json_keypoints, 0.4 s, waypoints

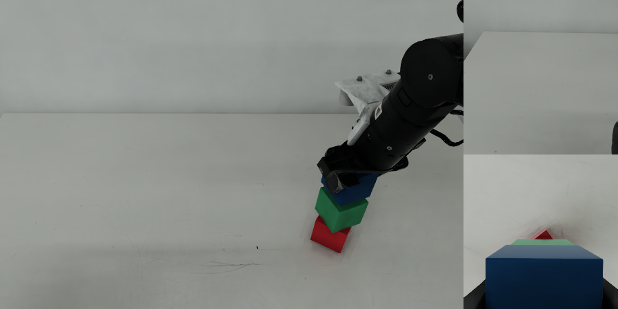R 377 -144 134, 28 11 -96, 37 -93 0, 48. L 178 310 154, 96 8 -26, 8 -100 -1, 89. Camera 14 30 525, 72 -2 -69, -1 -100 2
{"right": {"points": [344.2, -157.0, 248.6, 364.7, -112.2, 133.9, 389.8, -175.6, 133.9]}, "left": {"points": [62.3, 300.0, 185.6, 182.0, 255.4, 153.6, 173.5, 363.6, 155.0]}}

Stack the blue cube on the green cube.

{"right": {"points": [343.3, -156.6, 245.1, 374.0, -131.4, 131.2, 383.1, -153.8, 131.3]}, "left": {"points": [62.4, 300.0, 185.5, 182.1, 255.3, 153.6, 173.6, 363.6, 155.0]}}
